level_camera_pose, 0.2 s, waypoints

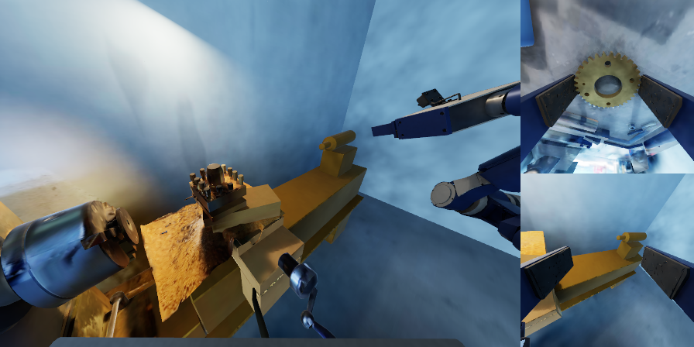R 360 72 406, -1 34 94, 95 -30 12, 86. L -815 248 58, -8 99 -12, 89 2 -45, 77. Base. Camera 555, 0 48 88, 100 0 0
R590518351499534594595470512086 L296562264492599488589502455077 B500500500

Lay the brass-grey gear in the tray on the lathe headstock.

L296562265492599488589502455086
